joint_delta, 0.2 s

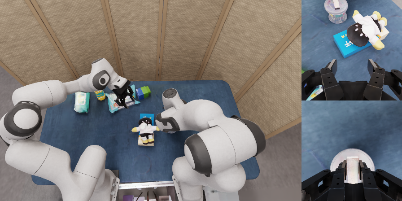R joints -2 -11 16 -164 -12 146 88, 321 -199 105, -7 -19 -98, -94 33 1, 20. L joints 71 45 -82 -130 15 120 54, 434 85 179, -36 -44 -82, -82 56 5, 58. Camera -101 -17 1158, 49 -3 -87, -5 -100 1

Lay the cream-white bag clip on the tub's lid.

R497502501497485506512525 L500500500500500500500501
